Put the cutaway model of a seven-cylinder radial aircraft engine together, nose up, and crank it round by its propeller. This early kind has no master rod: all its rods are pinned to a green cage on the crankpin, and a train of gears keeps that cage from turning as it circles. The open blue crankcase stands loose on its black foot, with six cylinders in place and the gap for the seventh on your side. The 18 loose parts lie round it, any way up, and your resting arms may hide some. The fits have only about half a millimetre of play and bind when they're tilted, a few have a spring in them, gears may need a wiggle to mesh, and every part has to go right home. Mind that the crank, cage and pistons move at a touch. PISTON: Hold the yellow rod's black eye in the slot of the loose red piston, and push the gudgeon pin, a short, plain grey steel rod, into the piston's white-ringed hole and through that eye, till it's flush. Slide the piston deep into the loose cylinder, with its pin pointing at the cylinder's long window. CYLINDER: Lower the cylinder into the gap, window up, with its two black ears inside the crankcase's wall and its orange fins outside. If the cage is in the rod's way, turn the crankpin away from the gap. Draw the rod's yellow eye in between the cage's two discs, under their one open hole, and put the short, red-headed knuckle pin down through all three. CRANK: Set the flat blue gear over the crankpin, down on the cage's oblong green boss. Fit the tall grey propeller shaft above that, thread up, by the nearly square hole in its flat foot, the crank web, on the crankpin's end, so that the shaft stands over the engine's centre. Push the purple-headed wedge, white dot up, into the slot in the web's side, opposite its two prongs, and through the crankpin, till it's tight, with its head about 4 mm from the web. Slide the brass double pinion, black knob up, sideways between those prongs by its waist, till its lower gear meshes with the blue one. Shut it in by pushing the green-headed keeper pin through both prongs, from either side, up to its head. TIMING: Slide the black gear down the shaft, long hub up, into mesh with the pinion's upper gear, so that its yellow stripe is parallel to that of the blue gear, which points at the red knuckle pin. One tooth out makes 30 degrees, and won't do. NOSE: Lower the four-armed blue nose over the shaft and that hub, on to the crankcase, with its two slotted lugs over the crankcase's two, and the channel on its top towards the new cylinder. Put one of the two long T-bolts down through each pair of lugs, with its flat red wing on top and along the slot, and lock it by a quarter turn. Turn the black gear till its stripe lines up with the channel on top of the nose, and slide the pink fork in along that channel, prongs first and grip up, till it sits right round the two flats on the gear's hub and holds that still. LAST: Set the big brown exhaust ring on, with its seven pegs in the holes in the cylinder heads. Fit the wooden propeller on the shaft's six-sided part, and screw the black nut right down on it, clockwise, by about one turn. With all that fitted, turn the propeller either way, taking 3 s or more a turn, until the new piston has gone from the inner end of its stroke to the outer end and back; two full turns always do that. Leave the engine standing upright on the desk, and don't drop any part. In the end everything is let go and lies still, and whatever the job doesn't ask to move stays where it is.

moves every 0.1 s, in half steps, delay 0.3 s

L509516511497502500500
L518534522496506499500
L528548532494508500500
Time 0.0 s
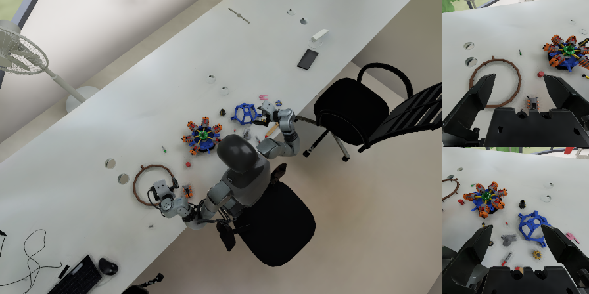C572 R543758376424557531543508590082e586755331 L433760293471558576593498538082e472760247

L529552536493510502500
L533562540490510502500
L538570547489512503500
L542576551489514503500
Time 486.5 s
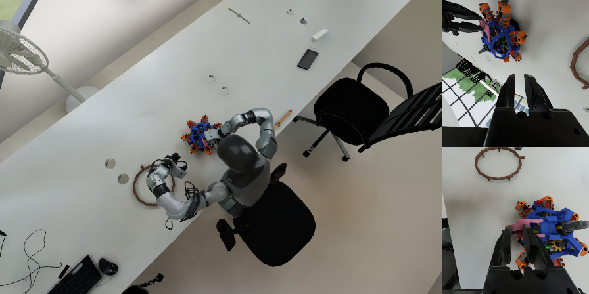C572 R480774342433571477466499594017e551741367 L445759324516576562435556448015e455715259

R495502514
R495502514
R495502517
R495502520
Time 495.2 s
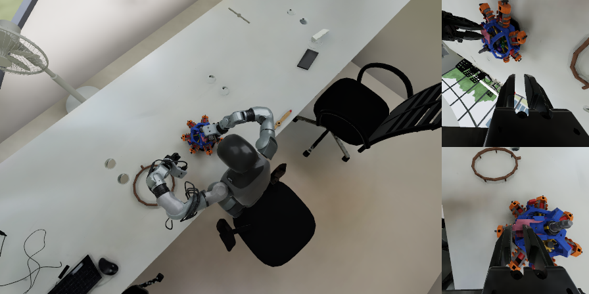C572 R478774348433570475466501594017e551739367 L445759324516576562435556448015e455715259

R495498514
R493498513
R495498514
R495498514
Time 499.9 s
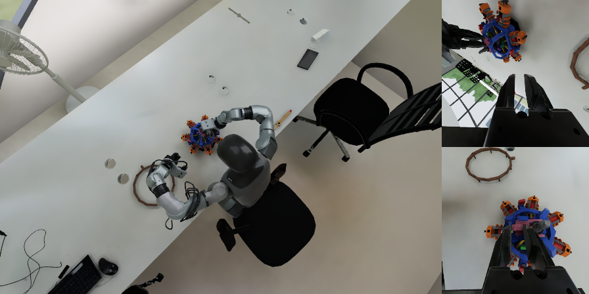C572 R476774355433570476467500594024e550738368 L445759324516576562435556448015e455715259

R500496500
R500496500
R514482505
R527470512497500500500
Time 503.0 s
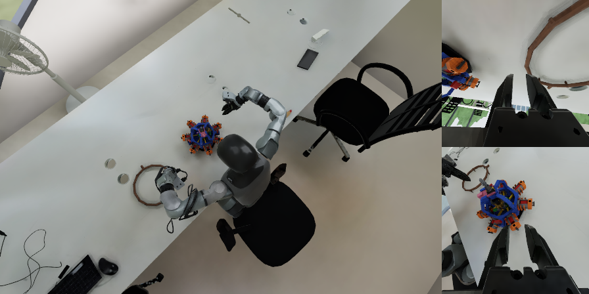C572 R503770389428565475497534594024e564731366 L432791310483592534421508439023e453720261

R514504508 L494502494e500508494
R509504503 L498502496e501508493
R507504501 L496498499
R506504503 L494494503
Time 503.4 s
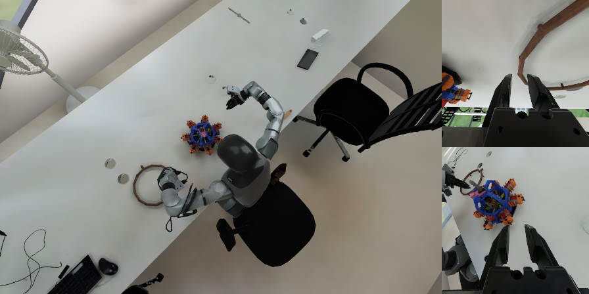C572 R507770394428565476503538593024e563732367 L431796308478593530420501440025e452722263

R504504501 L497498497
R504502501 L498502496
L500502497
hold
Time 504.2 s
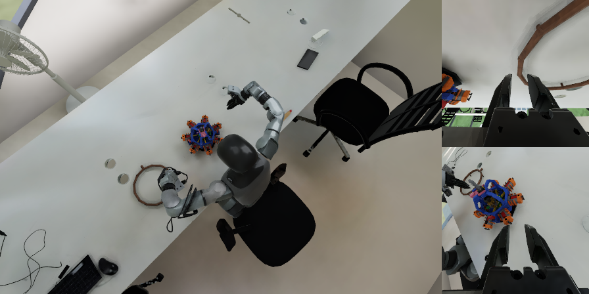C572 R508770394428565476504538592024e563732367 L430796308477593530420500441025e452722262

L492524503
L489524506
L489520506
L492518506
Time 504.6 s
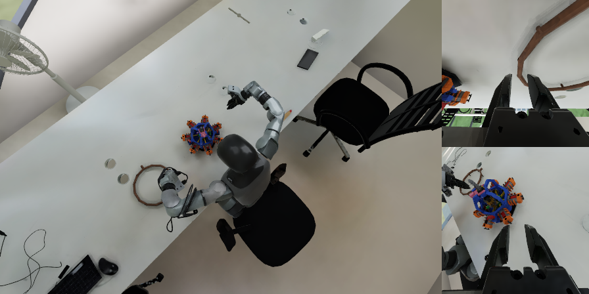C572 R508771394428565476504538592024e563732366 L430798308477593529420499440025e452723263

L494518506
L497512503
L497512503
L497512503
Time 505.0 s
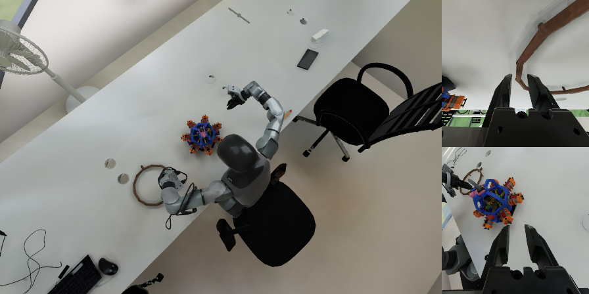C572 R508771394428565476504538592024e563732366 L429801309476593529420499440025e451725266

L496514504
L496514504
L497510503
L497506500
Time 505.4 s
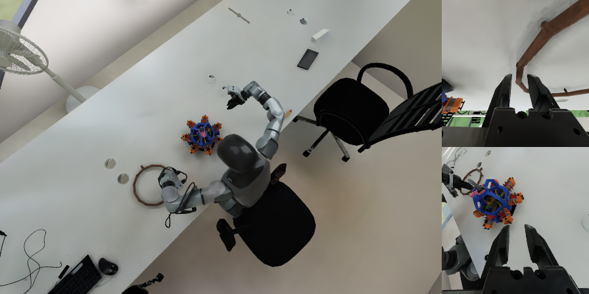C572 R508771394428565476504538592024e563732366 L428803310476593529420499440025e450726267

hold
hold
hold
L503502500500500500484
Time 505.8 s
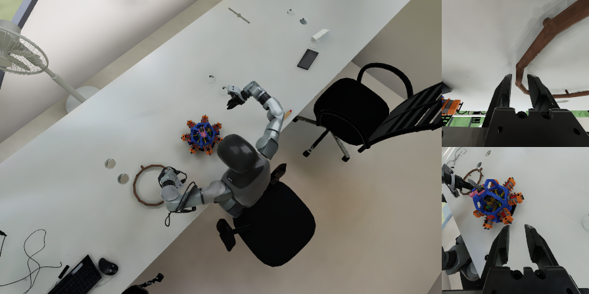C572 R508771394428565476504538592024e563732366 L428804310476593529420499439025e450727268

L501502499500500500484
L501500499500500500491
hold
hold
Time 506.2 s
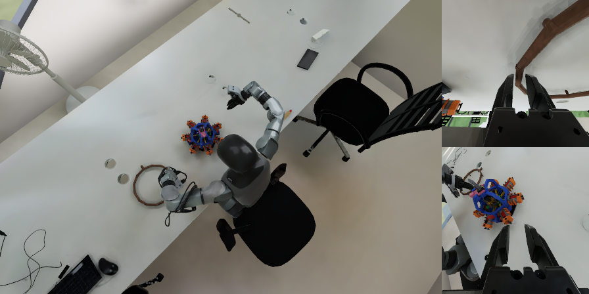C572 R508771394428565476504538592024e563732366 L427804310476592530420499439011e450727268

hold
L500500497500500500489
L500500497500500500489
L499500499499500501490
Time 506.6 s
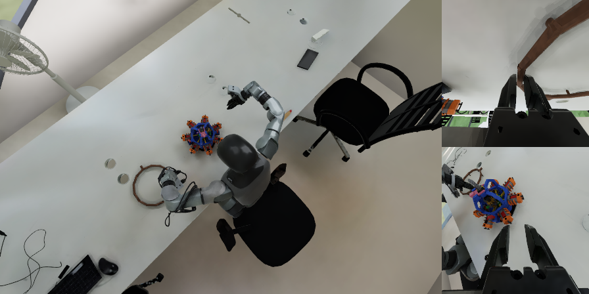C572 R508771394428565476504538592024e563732366 L427804310476592530420499439011e450727268

hold
hold
hold
hold
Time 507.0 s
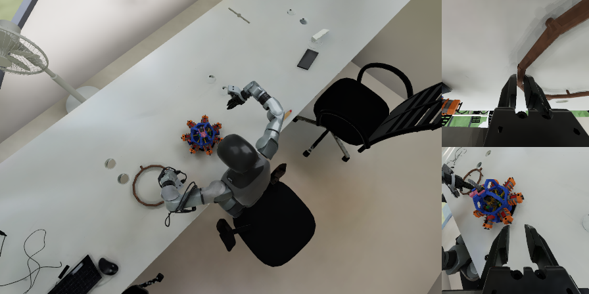C572 R508771394428565476504538592024e563732366 L427804310476593529421498439011e450727268

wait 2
L502474504
L502448504
L512430508501504499490
L522430512501506496490
L530430515501510496490
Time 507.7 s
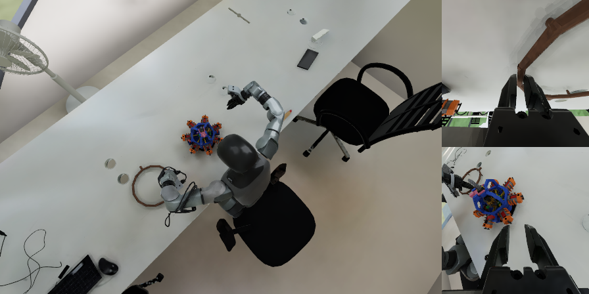C572 R508771394428565476504538592024e563732366 L427800310474592528420496440011e451725267

L532430516501512496490
L533430518501512496490
L533430520500514497490
L532430519500512497490
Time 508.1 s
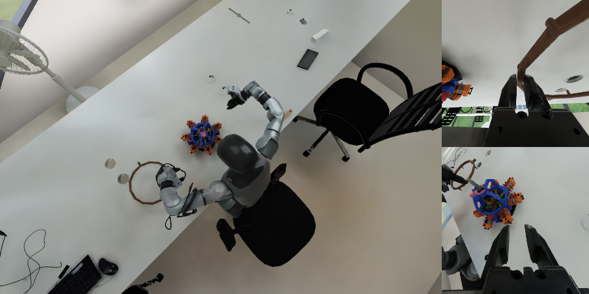C572 R508771394428565476504538592024e563732366 L429787312476592530418497443011e452720263

L533430518501514496490
L539430520501516496490
L543428524503518497490
L559424534503526497490
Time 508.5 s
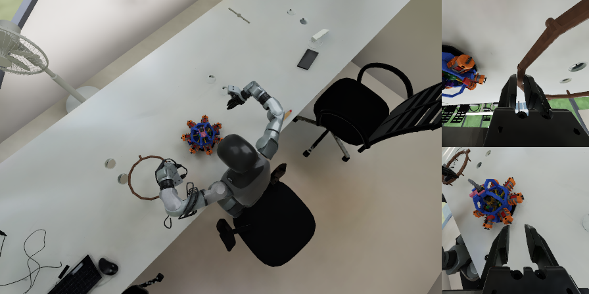C572 R508771394428565476504538592024e563732366 L434775315479592532414497450011e454716262

L575420541501534496490
L590428550500542497490
L599438553498546496490e497478550
L605458558500548497490e497484558
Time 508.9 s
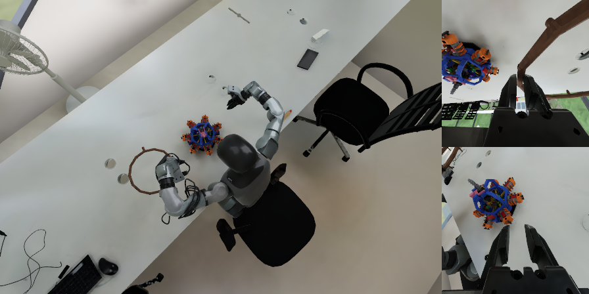C572 R508771394428565476504538592024e563732366 L443762320484592535407498463011e454712264

L610468561503550494490
L610482564504552496490
L613496564504552496490
L613506564504552496490
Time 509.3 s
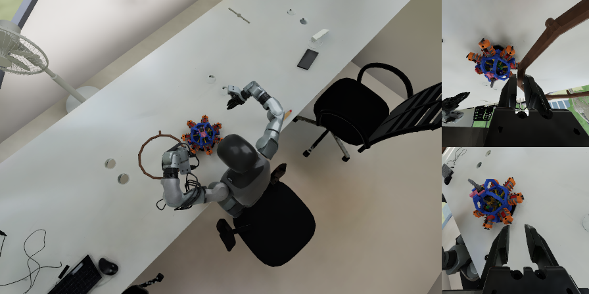C572 R508771394428565476504538592024e563732366 L459755329494593536400497491011e454708274

L606512563504550498490
L598510560504548498490
L588504559506542497490e526520583
L575506552506536497490e526524572
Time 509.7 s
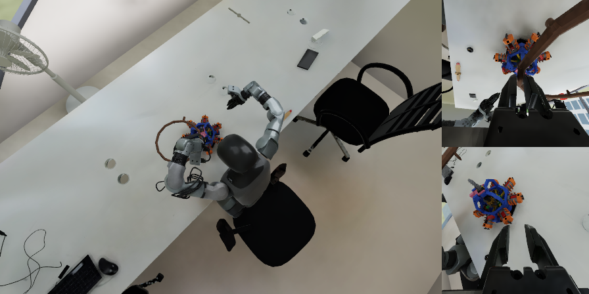C572 R508771394428565476504538592024e563732366 L479757339508594534403499525011e456707288

L569510546506532497490
L542528534507520498490
L523546522504510498490
L506558514
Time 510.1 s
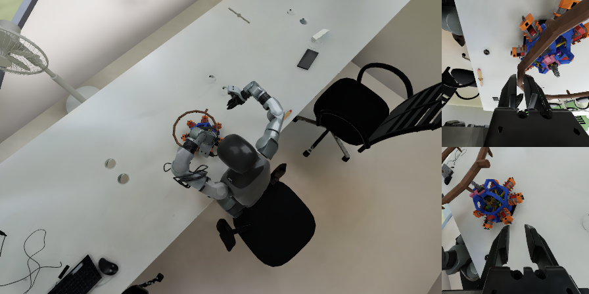C572 R508771394428565476504538592024e563732366 L494760347517594531413500548011e460711301

L507560510
L503564506
L504564507
L504562507
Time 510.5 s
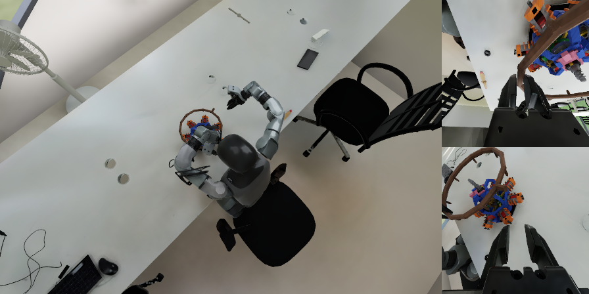C572 R508771394428565476504538592024e563732366 L496771349519593530414501551011e461718305

L503560508
L502536507
L503512506
L503496506
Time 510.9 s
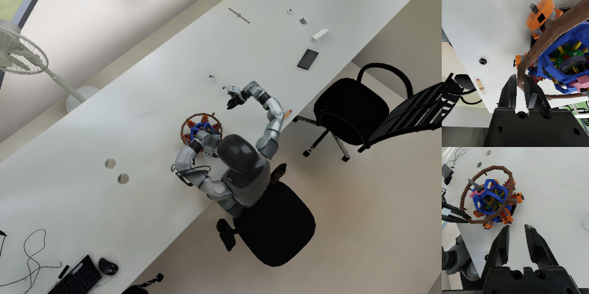C572 R508771394428565476504538592024e563732366 L496783349518593531414500551011e460726306

L506496503
L506496503
L506496503
L506496503
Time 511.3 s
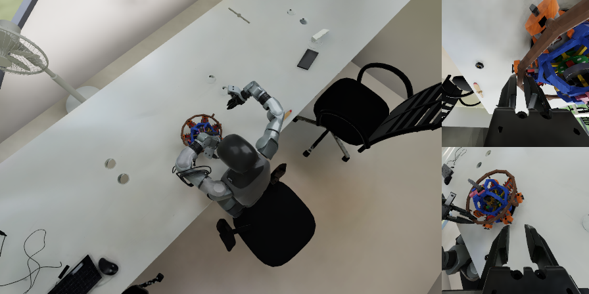C572 R508771394428565476504538592024e563732366 L496785349518593532414499551011e460728306

L503496503
L503496503
L501496501
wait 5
L500502500503500500490
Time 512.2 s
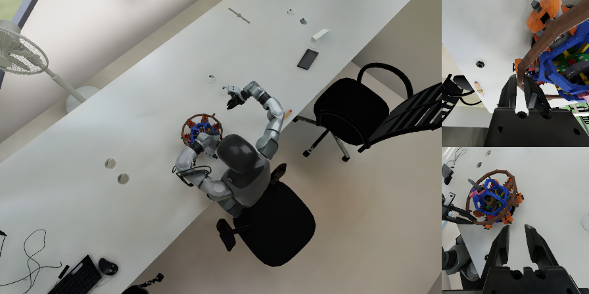C572 R508771394428565476504538592024e563732366 L497785350519593532414499551011e460728306

hold
hold
L499504501
L497504500
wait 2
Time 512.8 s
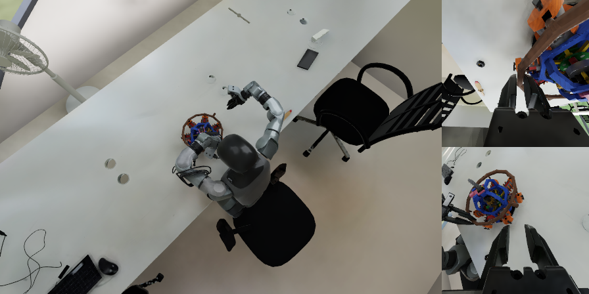C572 R508771394428565476504538592024e563732366 L497784350519592533415499552011e460728306

hold
hold
L500504500
L500506500
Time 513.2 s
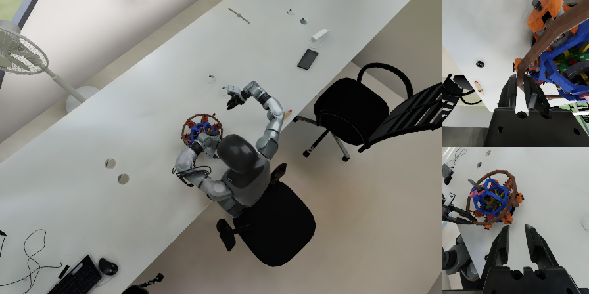C572 R508771394428565476504538592024e563732366 L497785350519592533414499552011e460729306

L500508500
L501508499
L501510499500502500490
L501510499
L501510499
L500508497
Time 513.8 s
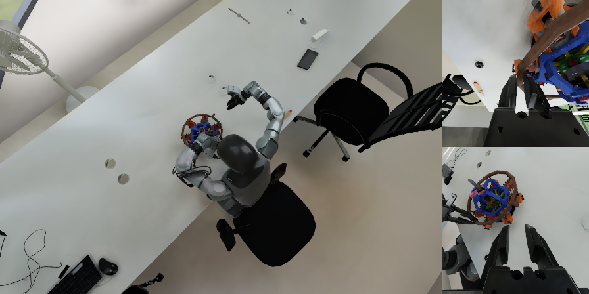C572 R508771394428565476504538592024e563732366 L497786350519592534414499551011e460730306

L501510499
L501510499
L500514497
L501516496
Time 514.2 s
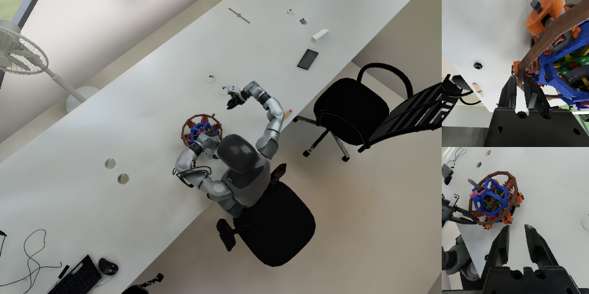C572 R508771394428565476504538592024e563732366 L496787350519592534414499551011e460730306

L500500500
L500500500
hold
hold
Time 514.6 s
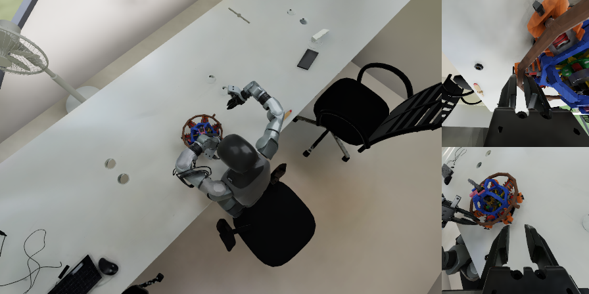C572 R508771394428565476504538592024e563732366 L497788350520592534415499552011e460731306

hold
hold
L501496501497500500490
L501498501
L500500500
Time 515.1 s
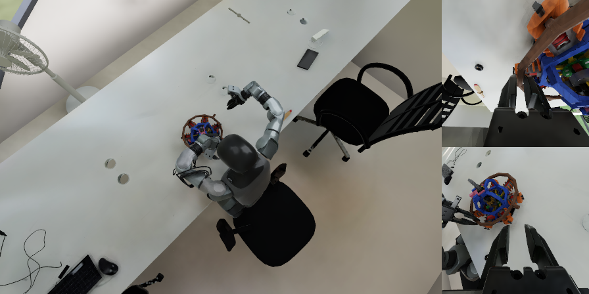C572 R508771394428565476504538592024e563732366 L497788350520592533415499552011e460731306

L500508500
L501512499
L500512500
L500512500
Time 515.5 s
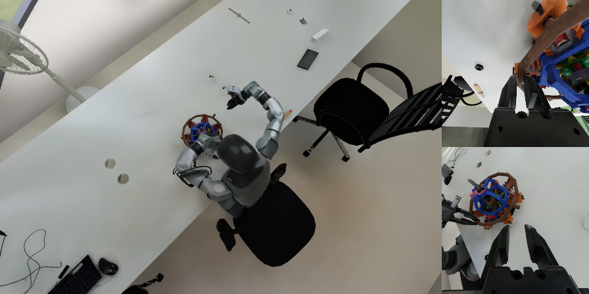C572 R508771394428565476504538592024e563732366 L497788350519593533415499553011e460731306

L500516500
L500514500
L500510500
L500506500
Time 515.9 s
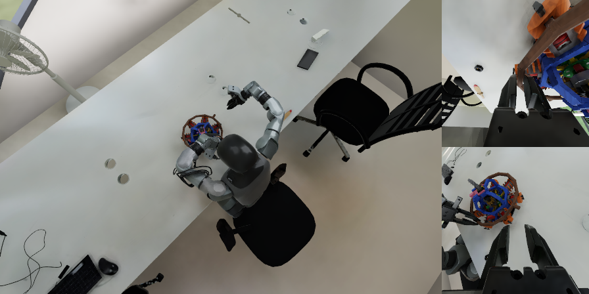C572 R508771394428565476504538592024e563732366 L497789350519593533415499553011e460731306

L500500500
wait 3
L500498500
L500498500500500497490
L500496500
L499494501498500496490
L500494500
L500492500498500496490
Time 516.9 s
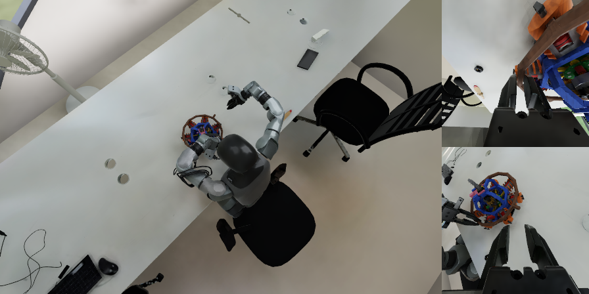C572 R508771394428565476504538592024e563732366 L497790350520592532415500553011e460732306

L500494500
L499496501
L499502501
L500506500
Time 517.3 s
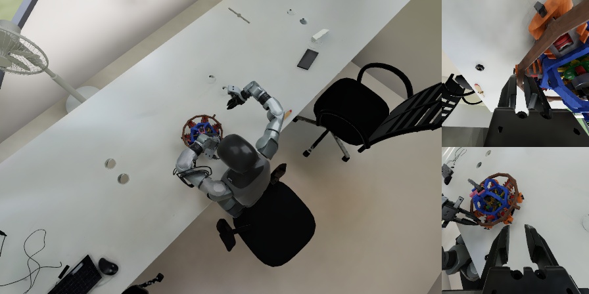C572 R508771394428565476504538592024e563732366 L497789350522592531415503552011e460731306

L500512500
L500514500
L500512500
L500508500
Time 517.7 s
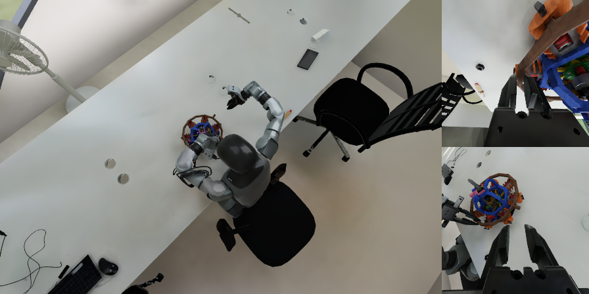C572 R508771394428565476504538592024e563732366 L497789350523592531415503552011e460731306

L500508500
L500500500
hold
hold
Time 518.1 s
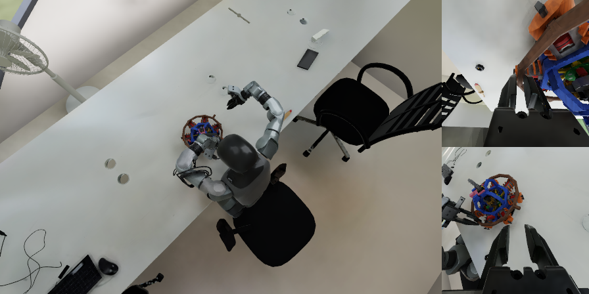C572 R508771394428565476504538592024e563732366 L497790350523592531415503552011e460732306

hold
L501500499500500500514
L501498499500500500507
L500498497500500500510
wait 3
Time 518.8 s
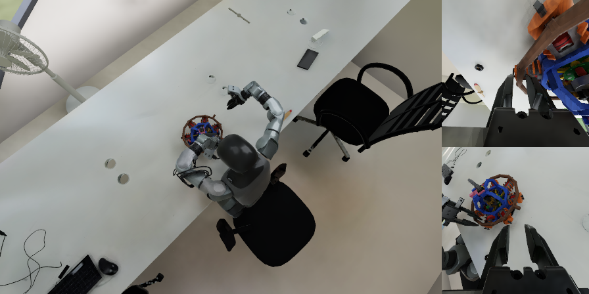C572 R508771394428565476504538592024e563732366 L497790350522592532415503552019e460732306

hold
hold
L496488496
L493474493
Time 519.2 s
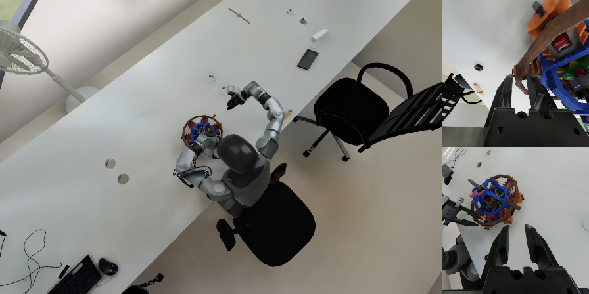C572 R508771394428565476504538592024e563732366 L496790350522592532414503552022e460731306

L494464489
L494462486
L500476489
L501488493
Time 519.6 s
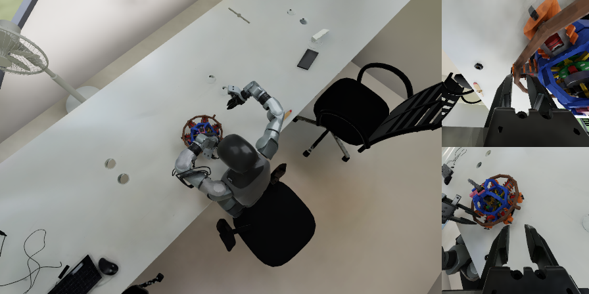C572 R508771394428565476504538592024e563732366 L495786349522592532414502551022e459730305

L506498497
L504498498
hold
hold
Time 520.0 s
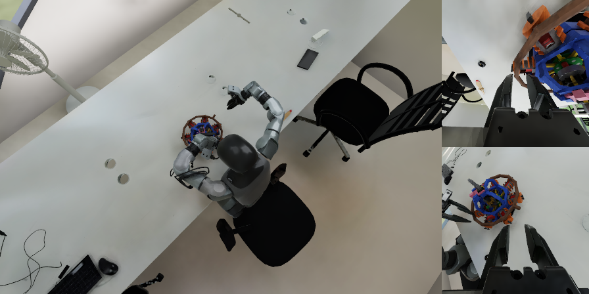C572 R508771394428565476504538592024e563731366 L494783348522592532414503551022e457727302

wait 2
R521508498504494496500 L481492491503492497500
R544516495510486490500 L461482483504484493500
R561522491515478487500 L447474474505476489500
R565522490518474487500 L450474471505476486500
R579526487522468482500 L438468463508472483500
R593530486525464480500 L425462459509468479500
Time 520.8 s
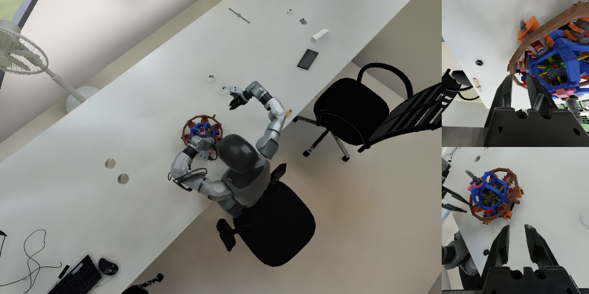C572 R514773394433570475501534594024e566731365 L488780346521591536410503544022e454726296

R589530485524464478500 L407452453511460477500
R579526487522466482500 L398448450514456477500
R544514492514478491515 L394448449514454477500
R518504498508490497515 L397450452514456477500
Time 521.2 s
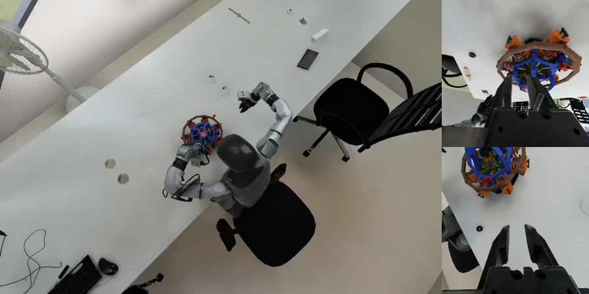C572 R530778392447580474487522597024e572728362 L474773338523586545404513524022e451724279

R517506500506492497514 L411458460511464480500
R534512496508488491507 L417466465508466483500
R573524493517476483500 L430474469505472486500
R602532489525468477500 L433478469504472487500
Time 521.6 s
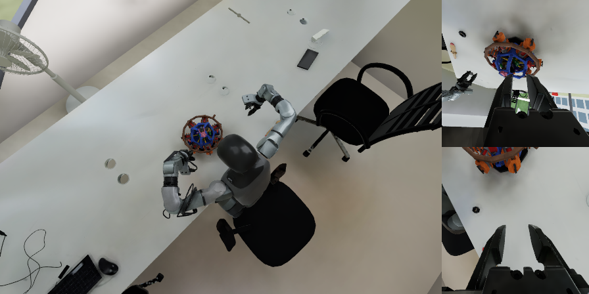C572 R536780391453584475478517596040e575726360 L456764329520579558403524499022e452720263

R624540486531458474500 L457488478503482491500
R627542486532452472500 L477496489501490496500
R626542487532452472500 L491502495
R627540489532454472500 L493504496
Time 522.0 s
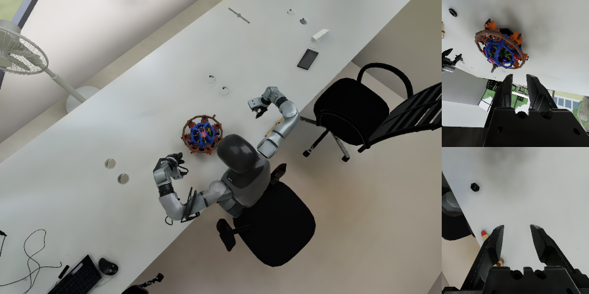C572 R552786388468592478464509593044e578723358 L446759325517576563406532486022e454719258

R614534487528462474500 L493504496
R600530488522468477500 L491504497
R587526489518474478500 L493504496
R582524487515476481500 L497504497
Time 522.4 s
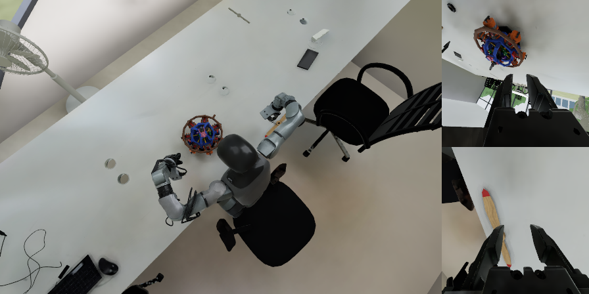C572 R573793386487599492441499581044e580719355 L446759325517575564407533486022e455719258

R562514490510486484500
R541506492503494489500
R524502495500500492500
R522502494498502493500
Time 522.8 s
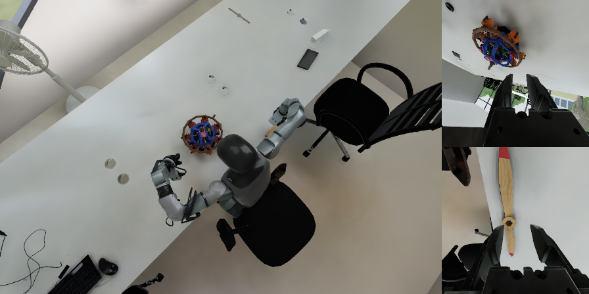C572 R584797385496600501430496571044e581718355 L445759324516576564407533485022e455719258

R520502494498502493500
R518500492497502494500
R515500495
R513500498
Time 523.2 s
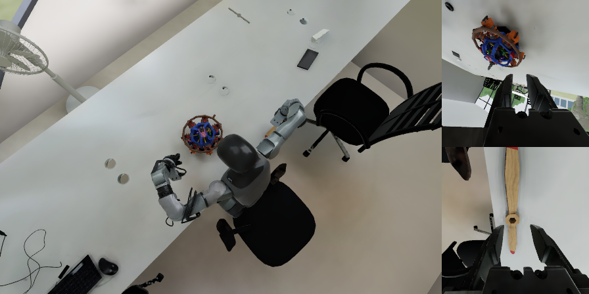C572 R584797385497600502429496571044e581718354 L445759324516576564407533485022e455719258

R507500498
hold
hold
hold
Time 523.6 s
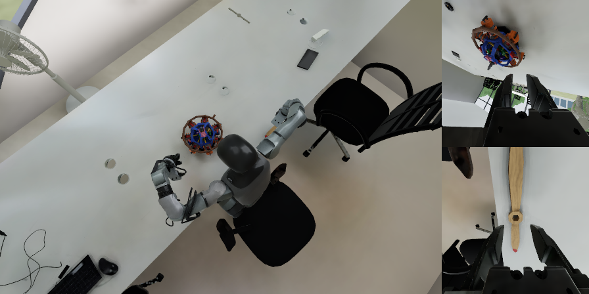C572 R586797385499600502430498571044e581718354 L445759324516576564407533485022e455719258

hold
R499508499
R499514499
R499518499
R499514501
R499512504
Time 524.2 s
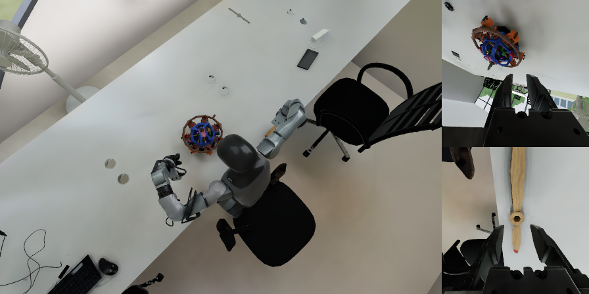C572 R586798384498600500430499571044e581719354 L445759324516576564407533485022e455719258

R497508506
R499508504
R499508504
R496510504
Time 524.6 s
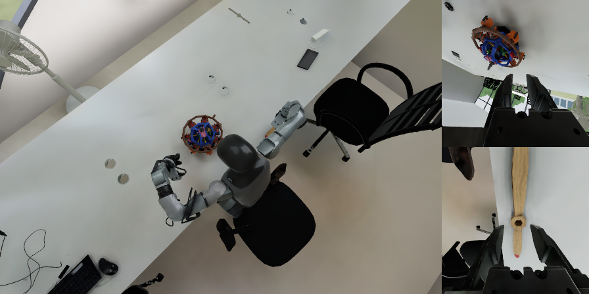C572 R586801384499600500430499571044e582721354 L445759324516576564407533485022e455719258

R497508506
R497508506
R497506506
R497506506
